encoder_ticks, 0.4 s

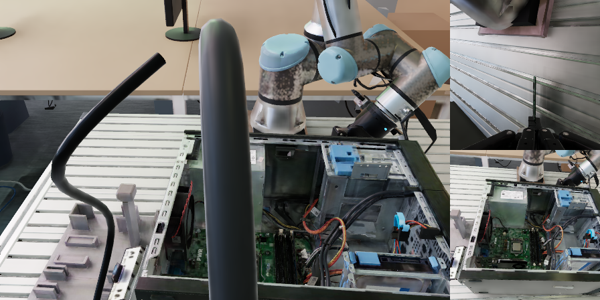R joints 124 -88 151 -134 -126 29, 195 105 26, 13 -63 -77, -16 75 -64, 3. Camera 916 -118 567, -82 -2 -57, -3 100 0
3463,1041,3766,519,617,2374,3

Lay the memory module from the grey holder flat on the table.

3488,1039,3746,561,623,2403,18
